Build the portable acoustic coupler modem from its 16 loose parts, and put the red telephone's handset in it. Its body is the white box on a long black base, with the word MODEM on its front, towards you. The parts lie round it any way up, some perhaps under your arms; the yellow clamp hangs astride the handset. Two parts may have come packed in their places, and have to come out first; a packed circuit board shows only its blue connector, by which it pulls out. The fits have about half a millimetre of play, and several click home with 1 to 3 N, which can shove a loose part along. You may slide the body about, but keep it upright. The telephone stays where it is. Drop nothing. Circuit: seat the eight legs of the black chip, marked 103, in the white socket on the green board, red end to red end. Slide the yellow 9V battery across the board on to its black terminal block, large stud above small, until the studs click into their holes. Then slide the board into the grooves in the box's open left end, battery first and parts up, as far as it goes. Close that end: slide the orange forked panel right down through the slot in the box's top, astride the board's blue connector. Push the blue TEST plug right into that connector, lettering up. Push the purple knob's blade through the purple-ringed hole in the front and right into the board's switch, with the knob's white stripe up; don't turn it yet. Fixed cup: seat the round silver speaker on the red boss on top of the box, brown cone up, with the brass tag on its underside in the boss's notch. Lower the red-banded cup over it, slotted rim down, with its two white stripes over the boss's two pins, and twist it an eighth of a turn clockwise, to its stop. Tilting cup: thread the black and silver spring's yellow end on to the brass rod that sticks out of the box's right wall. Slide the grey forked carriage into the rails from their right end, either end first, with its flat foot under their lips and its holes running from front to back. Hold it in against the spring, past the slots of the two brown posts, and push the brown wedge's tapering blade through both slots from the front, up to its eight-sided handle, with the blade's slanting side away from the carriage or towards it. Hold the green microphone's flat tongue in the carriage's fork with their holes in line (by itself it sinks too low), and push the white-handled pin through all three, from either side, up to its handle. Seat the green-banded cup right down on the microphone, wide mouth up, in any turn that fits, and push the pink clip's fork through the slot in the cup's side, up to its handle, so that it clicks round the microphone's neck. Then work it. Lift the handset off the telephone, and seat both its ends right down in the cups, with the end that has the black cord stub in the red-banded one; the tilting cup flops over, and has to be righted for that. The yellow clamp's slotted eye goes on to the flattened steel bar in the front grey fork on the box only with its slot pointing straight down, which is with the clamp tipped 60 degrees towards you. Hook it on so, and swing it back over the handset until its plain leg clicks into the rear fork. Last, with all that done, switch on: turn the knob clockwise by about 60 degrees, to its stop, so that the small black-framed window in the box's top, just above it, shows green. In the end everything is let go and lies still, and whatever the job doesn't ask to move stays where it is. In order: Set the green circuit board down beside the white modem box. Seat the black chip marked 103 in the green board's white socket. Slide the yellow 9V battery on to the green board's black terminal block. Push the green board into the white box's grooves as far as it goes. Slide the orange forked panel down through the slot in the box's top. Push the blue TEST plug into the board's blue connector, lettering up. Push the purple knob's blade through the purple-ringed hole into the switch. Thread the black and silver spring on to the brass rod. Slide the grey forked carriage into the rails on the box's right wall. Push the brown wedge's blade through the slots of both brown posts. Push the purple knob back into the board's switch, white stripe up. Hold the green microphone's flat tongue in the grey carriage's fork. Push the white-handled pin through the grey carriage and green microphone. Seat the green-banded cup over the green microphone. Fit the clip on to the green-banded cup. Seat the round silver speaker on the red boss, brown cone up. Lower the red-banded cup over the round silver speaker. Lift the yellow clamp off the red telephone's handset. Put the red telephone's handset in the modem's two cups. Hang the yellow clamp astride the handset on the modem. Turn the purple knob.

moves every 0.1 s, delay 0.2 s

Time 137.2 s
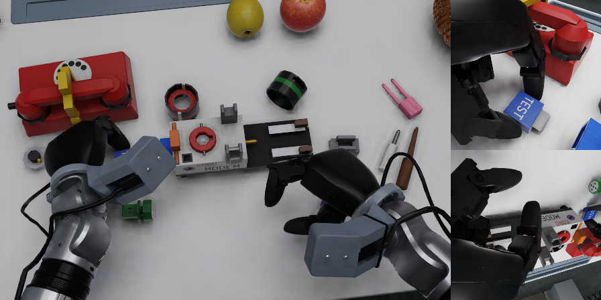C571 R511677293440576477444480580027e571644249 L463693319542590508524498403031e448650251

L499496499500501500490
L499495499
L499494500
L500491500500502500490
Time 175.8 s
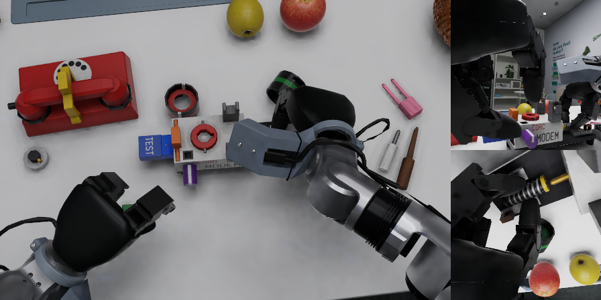C571 R514688324466594498492500600014e554644272 L478670293550574545435567464029e429630243

R498498501
R497499500
R498500499
R498500499
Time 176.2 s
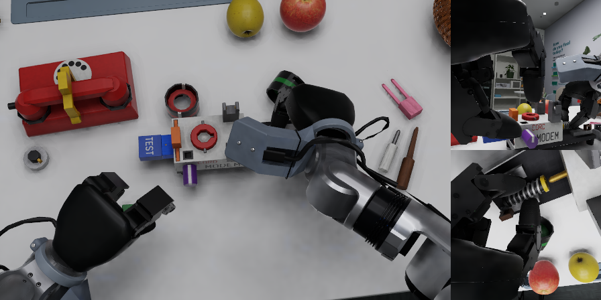C571 R514687324467594498492499600014e553644272 L478670293550574545435567464029e429630243

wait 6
R499500500
R498500499500499501490
R498501499
R497501499
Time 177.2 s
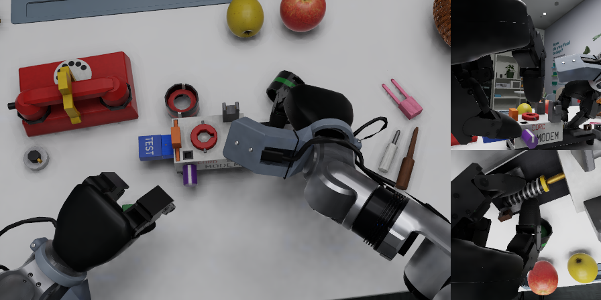C571 R513687324466594498492500600014e553644272 L478670293550574545435567464029e429630243

R497502499
R497502499
R497502499
R496501499
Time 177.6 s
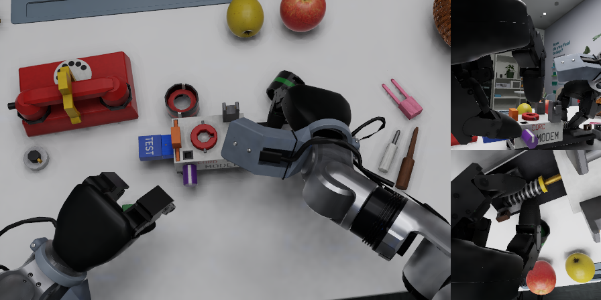C571 R512687324466594498492499600014e553644272 L478670293550574545435567464029e429630243

R495501499
R495501499
R496501499
R497500499
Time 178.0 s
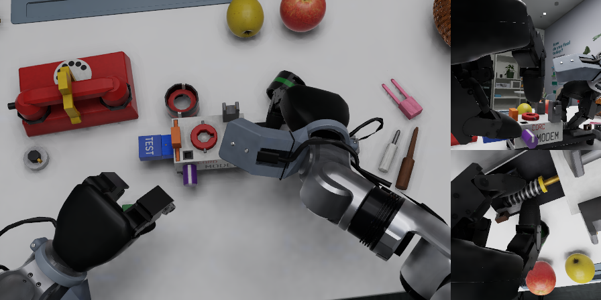C571 R512687324467594498492499600014e552644272 L478670293550574545435567464029e429630243

R497500499
R497500499
R497500499
R498500499
R498500499
R498500499
R498500499
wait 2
R496500499
R493500499
R492500499
R496501500500502500490
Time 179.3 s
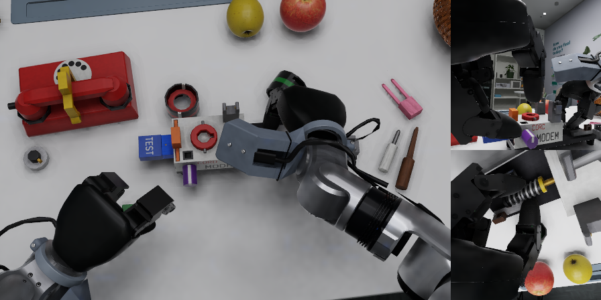C571 R509687323465594497490499600014e551645273 L478670293550574545435567464029e429630243

R496501500
R495500500
R496500500
R495500500
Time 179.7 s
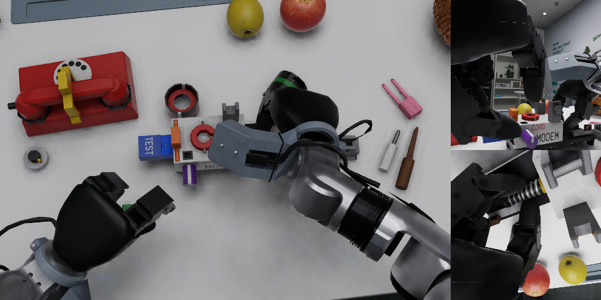C571 R508687323465594498492500600014e550645273 L478670293550574545435567464029e429630243

R496500500
R497499500
R497499500
R497499500
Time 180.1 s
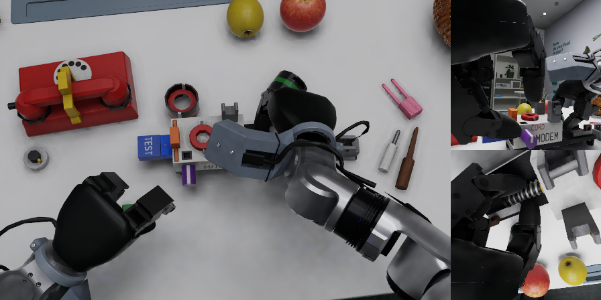C571 R508687323466594497493500600014e549645273 L478670293550574545435567464029e429630243

R497499500
R498499500
hold
hold
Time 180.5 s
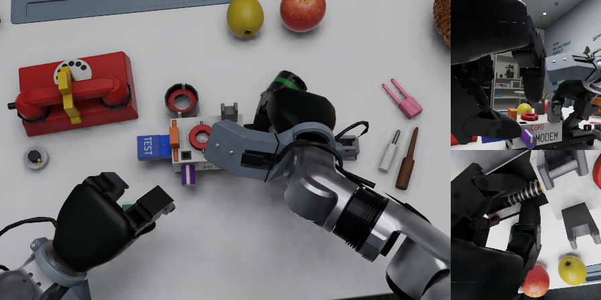C571 R507687323466594498493500600014e549645273 L478670293550574545435567464029e429630243

hold
R499500500500499500531
R499500499500499500531
R499500499499499500525
R509502502499503498516
R512493502499503498511
R512485502499503498508
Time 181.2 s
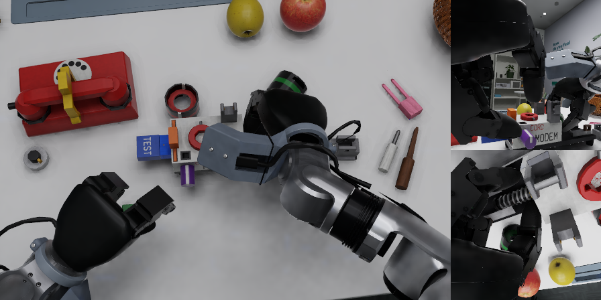C571 R504686322464593496489500599032e549645273 L478670293550574545435567464029e429630243

R521481500500503495507
R531484499501504492506
R539488499501504489505
R540491499501504489505
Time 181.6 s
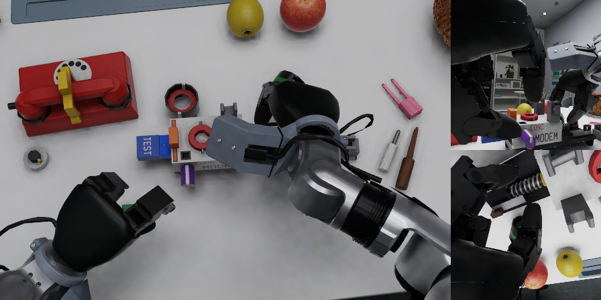C571 R511682323468595497492500600035e553643274 L478670293550574545435567464029e429630243

R540494498500504490500
R537496499501504491500
R529498499501503493500
R524503499501503494500
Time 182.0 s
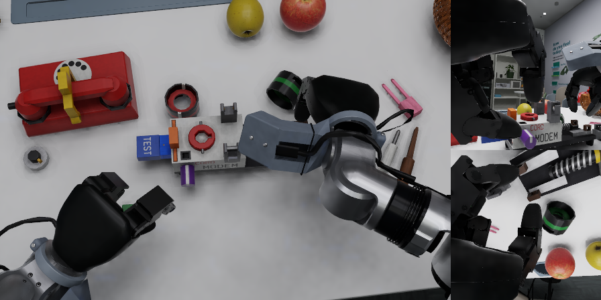C571 R524679323480598499496500600036e560639273 L478670293550574545435567464029e429630243

R521506499501503494500
R519507500501503495500
R519506501501503495500
R518506501500503495500
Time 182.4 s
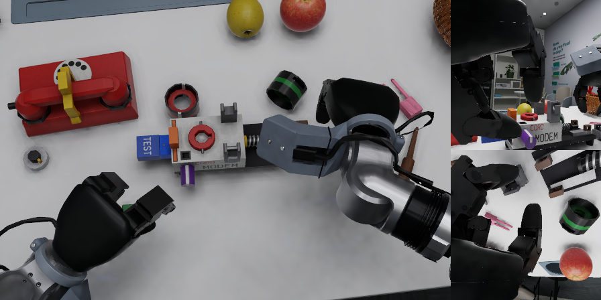C571 R530681322485599500497500600036e563639272 L478670293550574545435567464029e429630243

R516505502501503496500
R515505501501502496500
R516504501501502496500
R516504501501503496500
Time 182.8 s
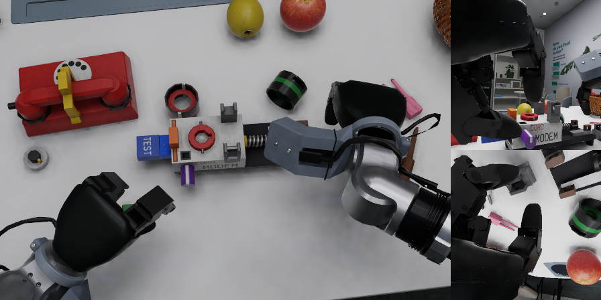C571 R533683322487599500498500600036e564639271 L478670293550574545435567464029e429630243

R513503501500503496500
R510502501500503497500
R508501501500502498500
R508500501
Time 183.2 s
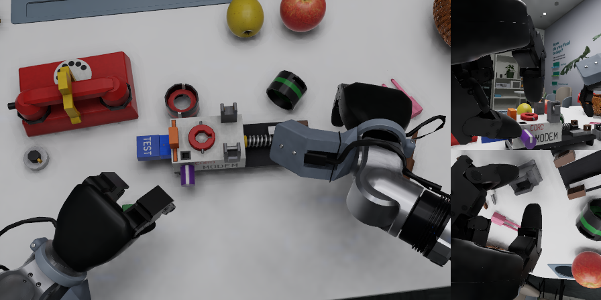C571 R535684322490599500499500600036e564639270 L478670293550574545435567464029e429630243

R507500501
R508500501
R506500501
R504500501
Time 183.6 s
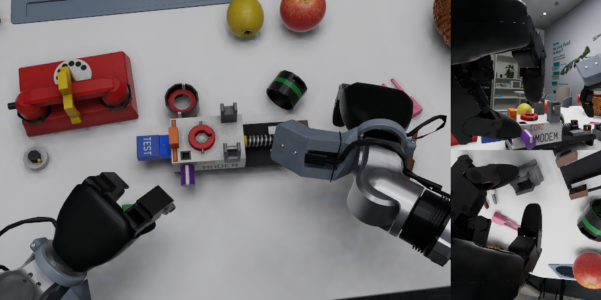C571 R536684323490600501499499600036e565639270 L478670293550574545435567464029e429630243

R503500500
hold
hold
hold
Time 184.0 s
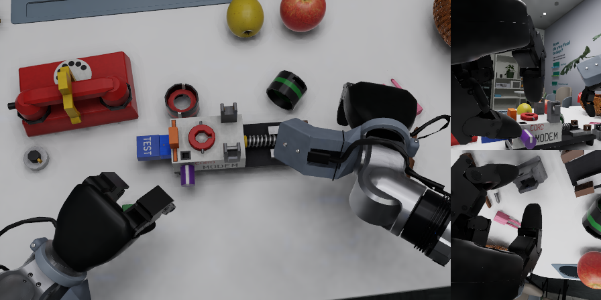C571 R537684323491600501500499600036e565639270 L478670293550574545435567464029e429630243

hold
R499505500
R500510500501500500500
R500512501
R501510501
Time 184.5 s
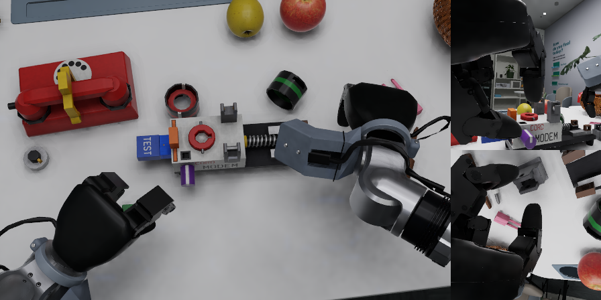C571 R537685323491600501500499600036e565639270 L478670293550574545435567464029e429630243

R500507501
R500506500
R498507500
R499508500
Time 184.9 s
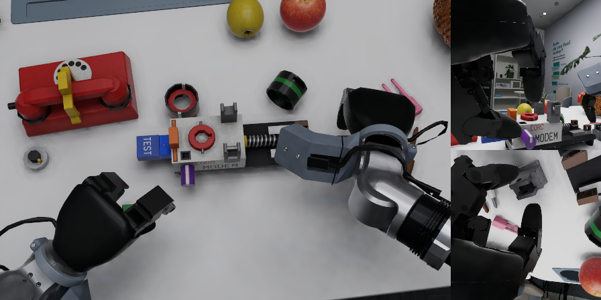C571 R537688323491600502501498600036e564641269 L478670293550574545435567464029e429630243

R499508500
R500505500
R499503499
R498502499
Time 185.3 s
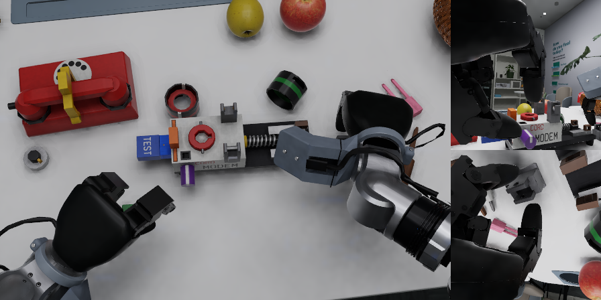C571 R537690323491600502501498600036e563641269 L478670293550574545435567464029e429630243

R498501499
R498501500
hold
R499501500500500499470
R499501500500500499470
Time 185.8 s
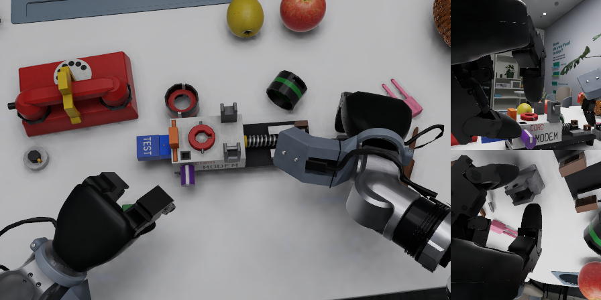C571 R537691323491600502501498600036e563642269 L478670293550574545435567464029e429630243

R500500500500500499477
R500500500500500500489
R500500500500500500490
R500500500500500500490
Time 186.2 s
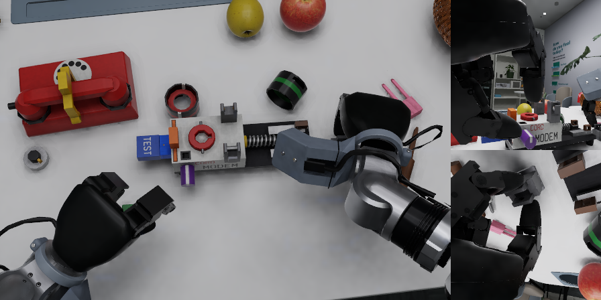C571 R537691323492600502501498600021e562642269 L478670293550574545435567464029e429630243

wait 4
R500498500
R500497500
R500496500
R499495501
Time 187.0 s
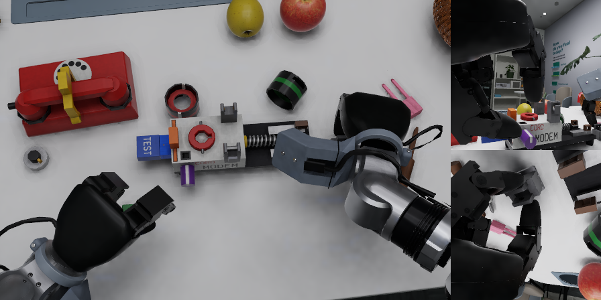C571 R537691323492600501501499600021e562642269 L478670293550574545435567464029e429630243

R499494501
R499494501
R499494500
R498494500
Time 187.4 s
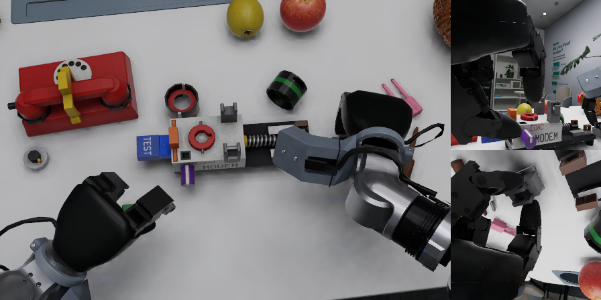C571 R537689323492600501501499600021e563641269 L478670293550574545435567464029e429630243

R498493501501498500490
R498492501
R497488503
R494484504500497500490
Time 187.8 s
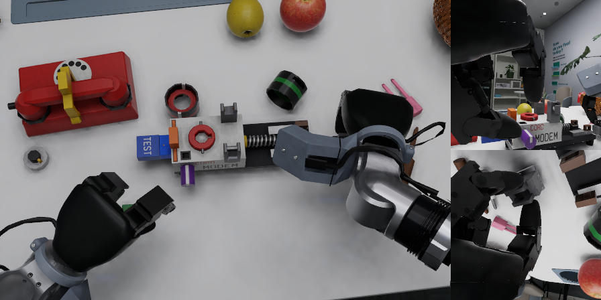C571 R537688323492600501500499600021e563640270 L478670293550574545435567464029e429630243

R491486505500496500490
R489491504500496499490
R489495504500496499490
R490496504500497500490
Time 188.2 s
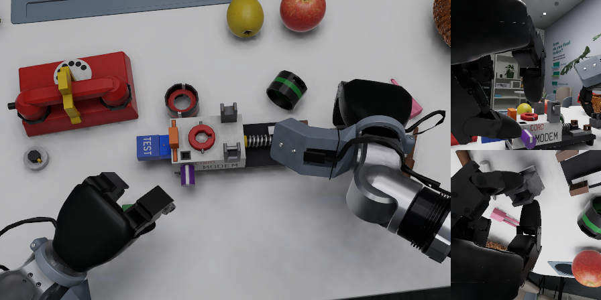C571 R535683324493600501496499600021e564638272 L478670293550574545435567464029e429630243

R493501502
R494504501
R495506501
R496506501501499500490
